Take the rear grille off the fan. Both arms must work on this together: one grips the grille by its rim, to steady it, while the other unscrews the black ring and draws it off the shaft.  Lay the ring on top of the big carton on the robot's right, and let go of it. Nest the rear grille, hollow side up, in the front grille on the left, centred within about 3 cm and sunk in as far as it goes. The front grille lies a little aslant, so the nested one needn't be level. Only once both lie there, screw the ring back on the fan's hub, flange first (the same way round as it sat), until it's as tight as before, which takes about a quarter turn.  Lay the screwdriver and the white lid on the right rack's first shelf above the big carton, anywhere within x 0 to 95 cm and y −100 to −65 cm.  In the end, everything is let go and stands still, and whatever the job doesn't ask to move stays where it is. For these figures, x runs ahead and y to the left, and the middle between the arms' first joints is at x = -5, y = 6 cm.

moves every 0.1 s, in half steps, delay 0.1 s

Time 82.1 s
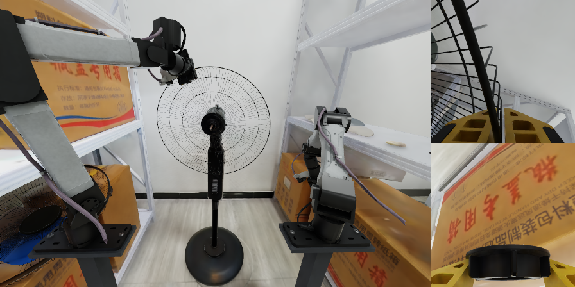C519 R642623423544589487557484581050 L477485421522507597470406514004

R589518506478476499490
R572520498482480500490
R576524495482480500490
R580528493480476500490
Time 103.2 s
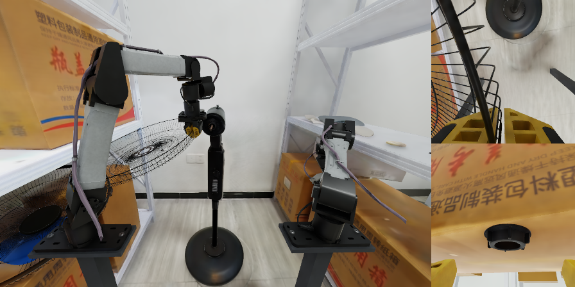C519 R665624427551584481533501594080 L480547399502599516599500489004

hold
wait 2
L490526501495504507498
L482556502489506513497
L480570502486508518497
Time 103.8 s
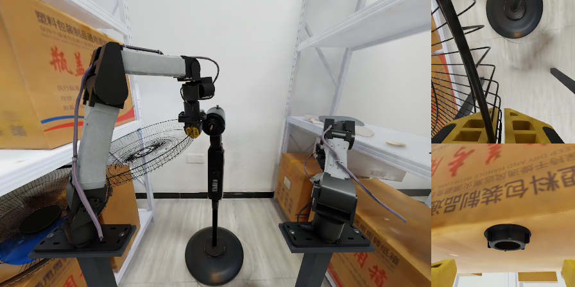C519 R665624427551584481533501594080 L480548398501599515599501488004

L471578507486506520497
L461582511488506521497
L459574507490504521497
L447570508493500523497
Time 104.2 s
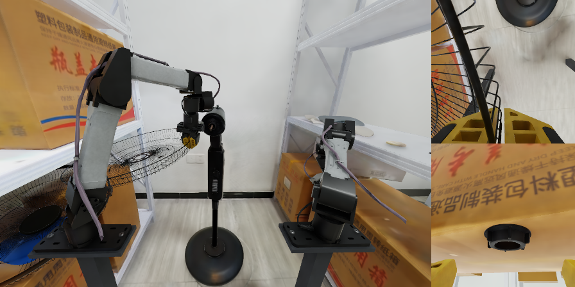C519 R665624427551584481533501594080 L475561398491599507598510485004

L439568511496498521497
L439562513498496520497
L430558508498494520497
L426554509500492520497
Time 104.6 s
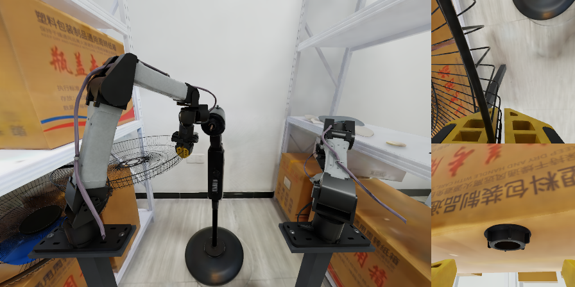C519 R665624427551584481533502594080 L466571398483598504597518486004

L428548508500492518497
L422536507502492518497
L415528510504492518497
L419520511506494515497
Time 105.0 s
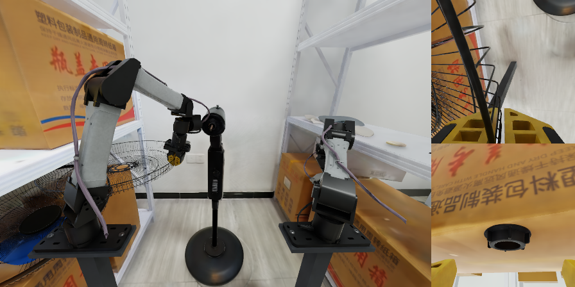C519 R665624427551584481533502594080 L457579399476597501597524490004

L413506512505492511497
L411496512509492511497
L417492512509492509497
L412490506509492509497
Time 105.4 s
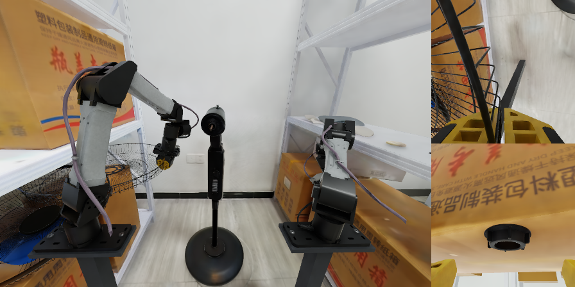C519 R665624427551584481533502594080 L442583400473596498596527495004

L408490505507492509497
L414488504507492507497
L411486500507492507497
L411488496509492507497
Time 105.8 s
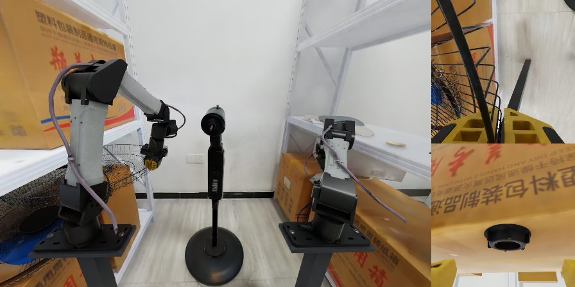C519 R665624427551584481533502594080 L430584399473596496596527500004

L417486496509492507497
L414486490507490509497
L412488486507490509497
L416488488507490509497
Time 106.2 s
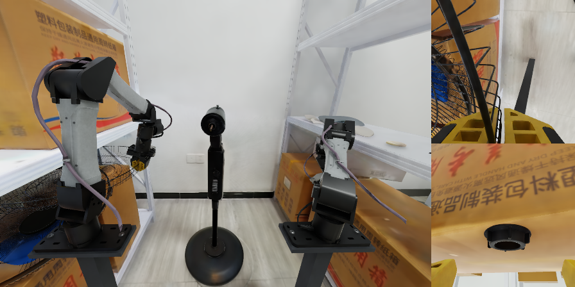C519 R665624427551584481533502594080 L417584396474596494596527506004

L415490482507490511497
L415492476507490511497
L419492477507490511497
L419498475510492513497
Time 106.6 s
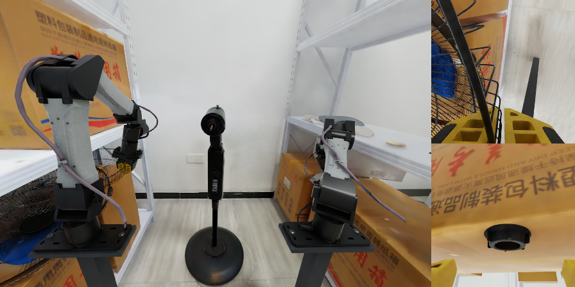C519 R665624427551584481533502594080 L405584391475596492596526513004

L417508475514494515497
L425510477514496515497
L439526475518500514497
L451538477524502515497
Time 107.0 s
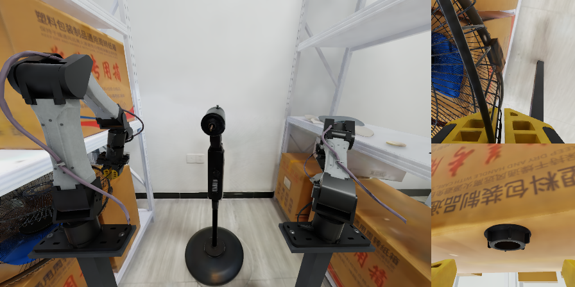C519 R665624427551584481533502594080 L395589386473596497594527519004

L461540478526504513497
L472520485515504510497
L481512488515504508497
L484510498519504508497
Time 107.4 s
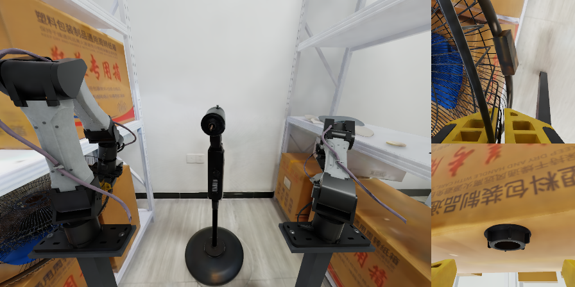C519 R665624427551584481533502594080 L392597380471596505594527521004

L484508500519504508497
L486506500515502506497
L486504502515502506497
L485500506515502508497
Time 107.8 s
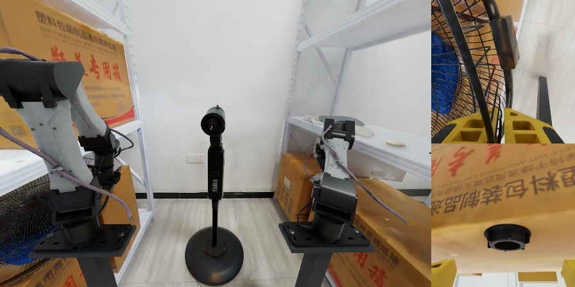C519 R665624427551584481533502594080 L392600377472595510594526521004

L485498510515502508497
L483498510515504508497
L483498510515504508497
L485494512513504509497
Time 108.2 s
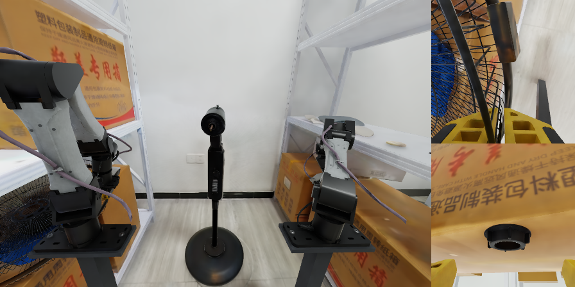C519 R665624427551584481533502594080 L392603375472595514594525522004

L486490516511502507497
L484486520511502509497
L483484524513502509497
L483484524513502509497
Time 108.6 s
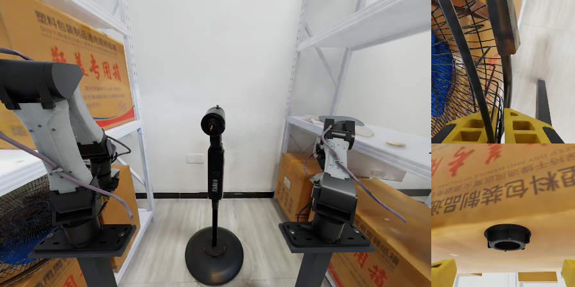C519 R665624427551584481533502594080 L392604374472595514594524522004

L484484522511502509497
L488486518507502507497
L491492511505502505497
L491494507
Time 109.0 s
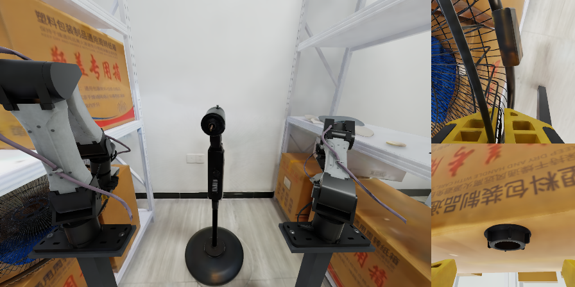C519 R665624427551584481533502594080 L392603376471594518594525523004

L493494505
L494496501
L496498500
hold
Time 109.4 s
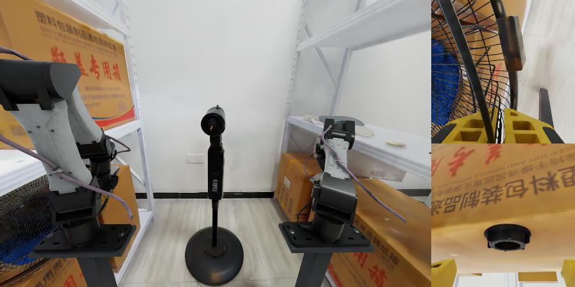C519 R665624427551584481533502594080 L391602377469593519594526522004

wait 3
L498502502500500498497
L498504502498500496497
L498508504499502494497
L501510508499504492497
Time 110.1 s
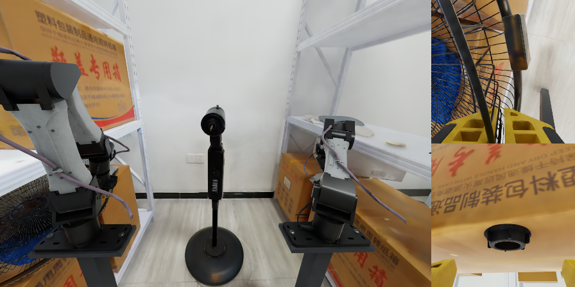C519 R665624427551584481533502594080 L390602376469593518593527523004

L501518510499504492497
L501526512499504492497
L503532512498504496497
L505538509
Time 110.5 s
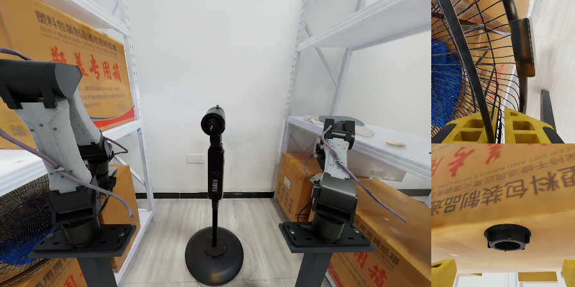C519 R665624427551584481533502594080 L388604377469593519593526524004

L506530503
L508522497494502497497
L510514497
L508512497
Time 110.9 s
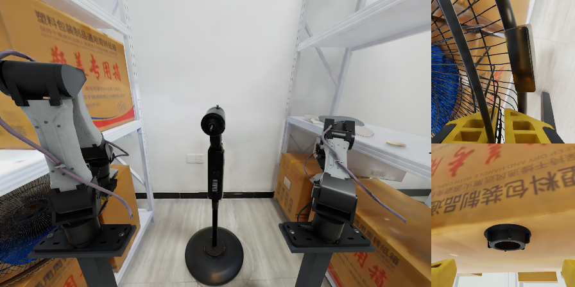C519 R665624427551584481533502594080 L388607379469593519594526523004

L508512497496500498521
L508512497496500498521
L514514498499502492514
L526518501502502482500
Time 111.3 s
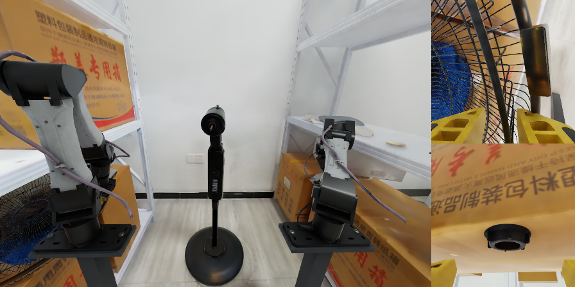C519 R665624427551584481533502594080 L385606378462591517591534523024

L526516501502502482500
L529514503502502482500
L534492498502502484500
L538470496504502483500
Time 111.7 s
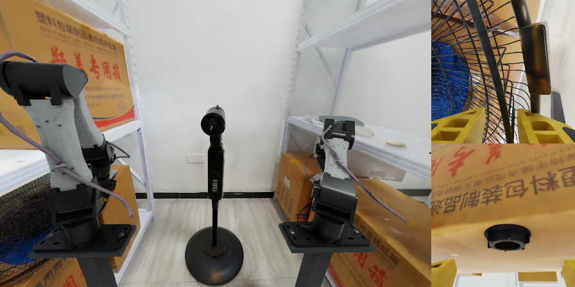C519 R665624427551584481533502594080 L386607377463592515592533523024

L540450499507502487500
L537438510513502490500
L550434512513500492500
L559434509513498492500
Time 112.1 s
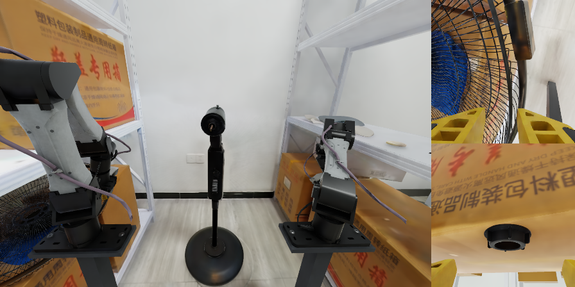C519 R665624427551584481533502594080 L391599374466593513593531520024

L546454511513496492500
L524474515513494492500
L515490510509494491500
L515496506505498491500
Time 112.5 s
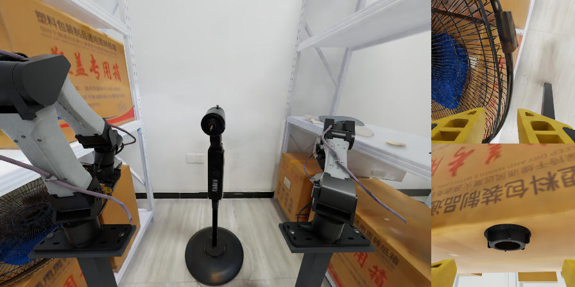C519 R665624427551584481533502594080 L395593375465592516593531522024

L515496506505500491500
L517496506505500491500
L515496506505500491500
L513496507505500491500
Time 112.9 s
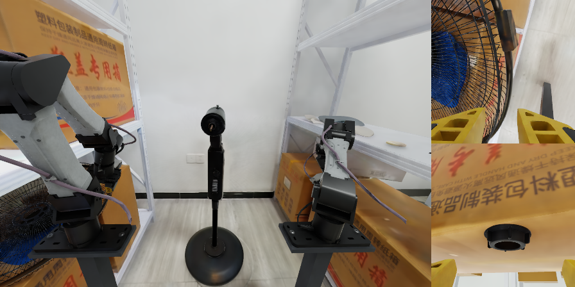C519 R665624427551584481533502594080 L396593375466593516593530522024

L509498505503502494500
L506500503
hold
hold
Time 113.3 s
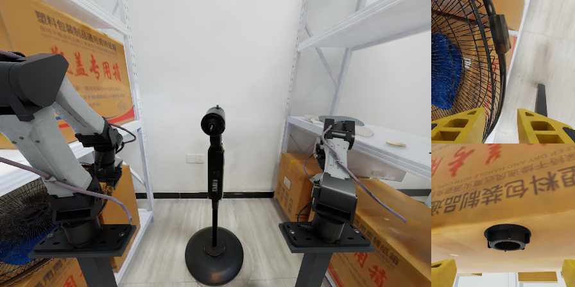C519 R665624427551584481533502594080 L397593376469593518594527523024

hold
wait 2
L501498508500502516500
L504494520500506532500
L501492526499506546500
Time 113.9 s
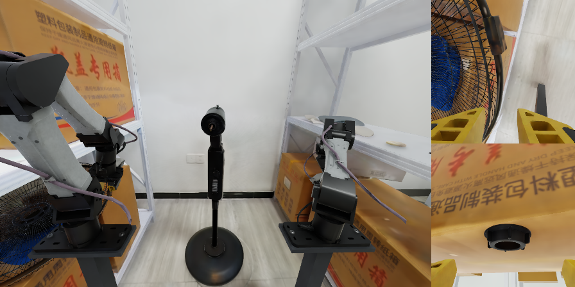C519 R665624427551584481533502594080 L399592377466592520594530518024

L491490525500500554500
L482488522502496554500
L480484520504494552500
L480484518505494546500
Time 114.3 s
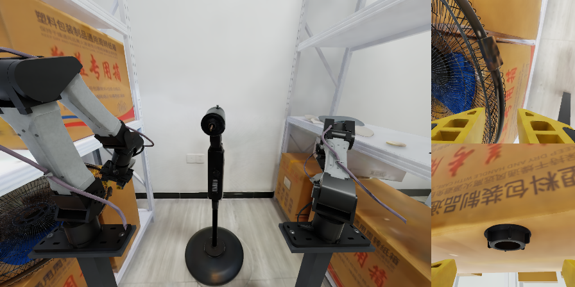C519 R665624427551584481533502594080 L401592381448583521585551512024

L479486512506494534500
L481486512506496532500
L485488514504498534500
L492490515502500536500
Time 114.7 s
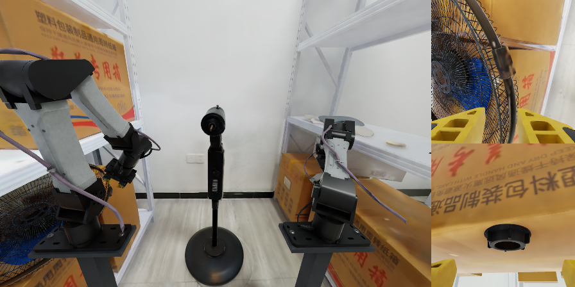C519 R665624427551584481533502594080 L401591384437574522577562512024

L489490513504500534500
L487488510505498526500
L487490506504496518500
L488492503504496514500
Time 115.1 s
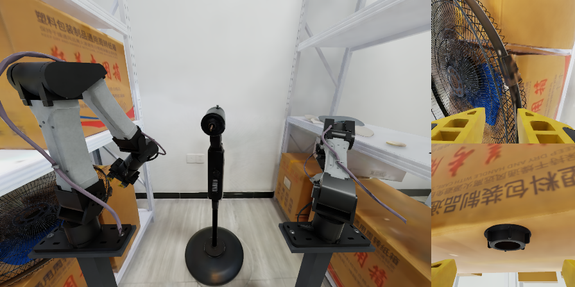C519 R665624427551584481533502594080 L401590386430567523571570511024

L490496499503496510500
L492498497501498510500
L492498497501498510500
L494500497501498508500
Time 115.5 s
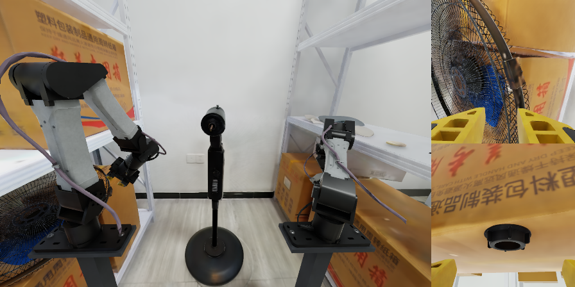C519 R665624427551584481533502594080 L400590386428565524569571513024

L496500496
hold
hold
L500504498
